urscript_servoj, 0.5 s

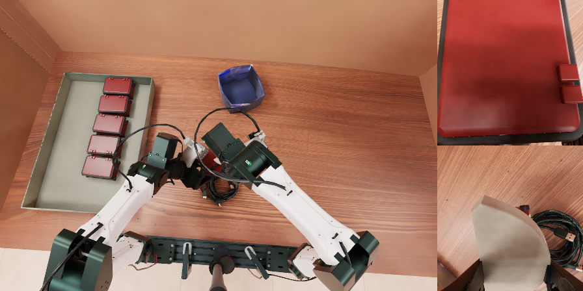R joints 48 95 89 -67 13 97, 279 -12 204, 36 6 -93, -73 -60 -32, 45. L joints -15 79 40 -23 40 11, 258 68 109, 19 -71 -68, -65 -61 46, 72. Camera 74 20 893, 33 1 -94, 7 -100 1
servoj([0.8292, 1.6535, 1.5560, -1.1662, 0.2214, 1.6895]) # right
rq_move(130) # right
servoj([-0.2702, 1.3766, 0.7053, -0.3980, 0.6941, 0.1915]) # left
rq_move(53) # left

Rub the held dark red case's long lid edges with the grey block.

servoj([0.8720, 1.6919, 1.5413, -1.1307, 0.2254, 1.6888]) # right
rq_move(255) # right
servoj([-0.2151, 1.4577, 0.7160, -0.3989, 0.8873, 0.1557]) # left
rq_move(168) # left
